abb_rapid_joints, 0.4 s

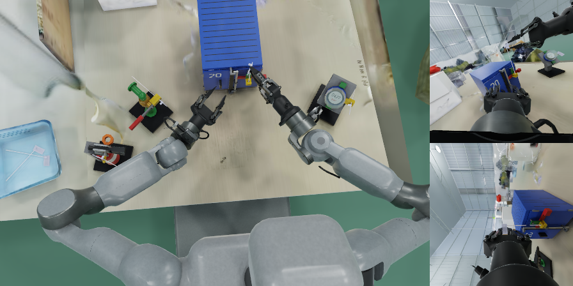R joints -32 30 -26 115 148 19 -7, 573 -63 296, 84 55 -2, -1 -2 -100, 19. L joints 6 -36 59 -108 -46 7 -21, 550 38 169, 76 -58 -31, -65 -68 -33, 44. Camera 109 85 1492, 20 -1 -98, -8 -100 0
T_ROB_R: MoveAbsJ [-32.5,30.2,-26.2,115.3,148.0,18.5,-7.3], vmax, fine, tool0;
T_ROB_R: g_MoveTo 18.9;
T_ROB_L: MoveAbsJ [6.4,-35.9,59.5,-107.7,-45.5,6.5,-21.0], vmax, fine, tool0;
T_ROB_L: g_MoveTo 43.8;

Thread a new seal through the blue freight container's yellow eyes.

T_ROB_R: MoveAbsJ [-32.8,30.4,-26.5,114.8,147.7,18.4,-8.0], vmax, fine, tool0;
T_ROB_R: g_MoveTo 11.8;
T_ROB_L: g_MoveTo 44.5;
